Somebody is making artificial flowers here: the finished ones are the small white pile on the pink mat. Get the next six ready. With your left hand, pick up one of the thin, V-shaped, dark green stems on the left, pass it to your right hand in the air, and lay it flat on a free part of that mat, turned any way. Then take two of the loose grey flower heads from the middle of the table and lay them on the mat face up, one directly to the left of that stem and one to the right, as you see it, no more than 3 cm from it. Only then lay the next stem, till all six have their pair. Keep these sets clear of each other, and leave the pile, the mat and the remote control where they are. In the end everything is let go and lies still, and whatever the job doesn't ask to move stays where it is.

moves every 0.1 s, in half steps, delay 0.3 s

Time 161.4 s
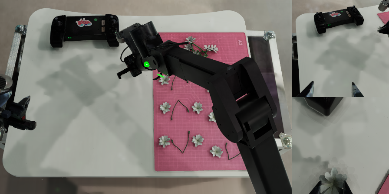C566 R498704370473584546585499552023 L429662324524554580596500472042

R607482482512524508500
R603490483512522508500
R583502488512516508500
R566508495512512508500
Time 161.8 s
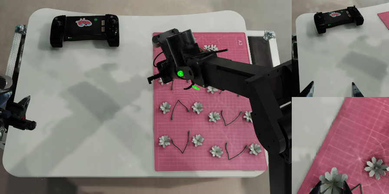C566 R521703362481584550592498538023 L429662324524554580596500472042

R537510504512504508500
R516512510509498507500
R499506516511496506500
R492508513509496505500
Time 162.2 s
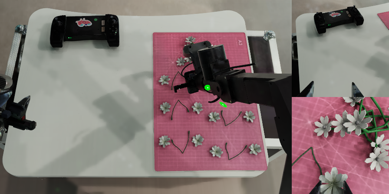C566 R538708357486584552596498527023 L429662324524554580596500472042

R488502514507496505500
R488498514507496507500
R490496512507496505500
R489496510505496505500
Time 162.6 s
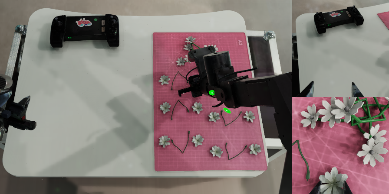C566 R539711358486583554596498528023 L429662324524554580596500472042

R489496508503496504514
R491494508503498504514
R491496506503496504509
R488496504503496504500
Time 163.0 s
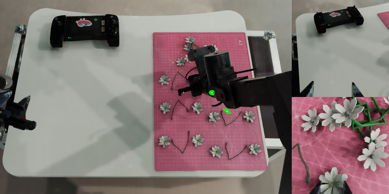C566 R539711359485582555596499528027 L429662324524554580596500472042

R488496504503496504500
R492496503
R494496503
R497496505
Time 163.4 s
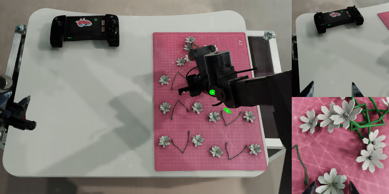C566 R539711359484582555596499529035 L429662324524554580596500472042

R499496504
R501496504
R501496504
R500496502
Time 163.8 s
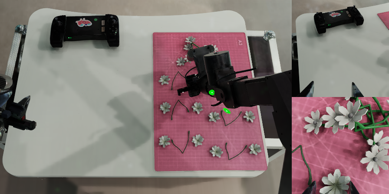C566 R538711359483582555596500530035 L429662324524554580596500472042

hold
R502476500
R502456498
R505418479500502502524
R508396460500504500524
R513394429500508500514
R517408408498512500500
R523422393496514501500
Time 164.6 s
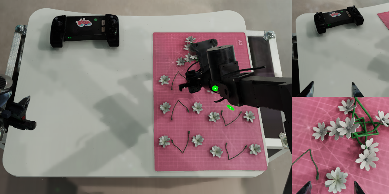C566 R538696357482580558596500530058 L429662324524554580596500472042

R524426389498516500500
R525434382498516500500
R525438380498516500500
R527446380496516499500
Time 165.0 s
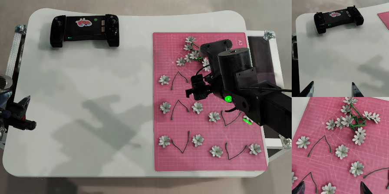C566 R540678339485578561597500524059 L429662324524554580596500472042

R529452382496516499500
R528466398496514499500
R526476413495514497500
R522486438495510497500
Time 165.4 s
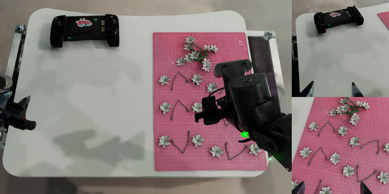C566 R543664318488577563598501517059 L429662324524554580596500472042

R521488454495508497500
R514494477498506498500
R511500490498506498500
R508502499
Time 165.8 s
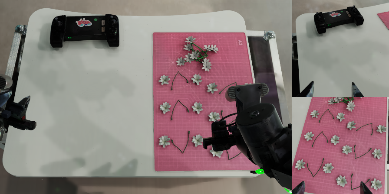C566 R546659305491577563599501513059 L429662324524554580596500472042

R506502499
R506500499
R506500501
R504500501
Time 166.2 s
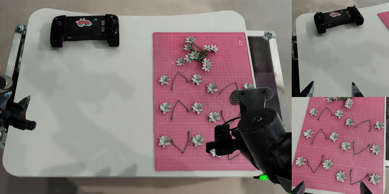C566 R546659304491578562599501512059 L429662324524554580596500472042

hold
hold
hold
hold
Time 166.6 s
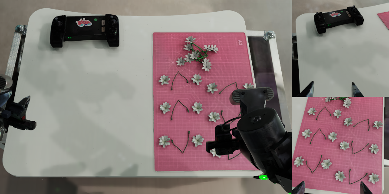C566 R547659304493578562599501511059 L429662324524554580596500472042

hold
hold
hold
hold
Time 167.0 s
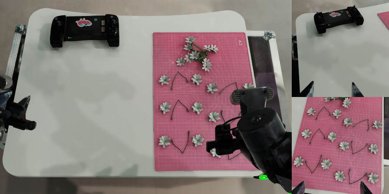C566 R547659304493578562599500511059 L429662324524554580596500472042

hold
hold
hold
hold
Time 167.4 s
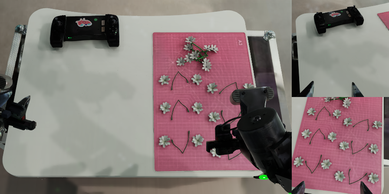C566 R547659304493578562599500511059 L429662324524554580596500472042

hold
hold
hold
hold
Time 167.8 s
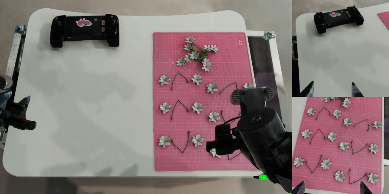C566 R547659304493578562599500511059 L429662324524554580596500472042

done
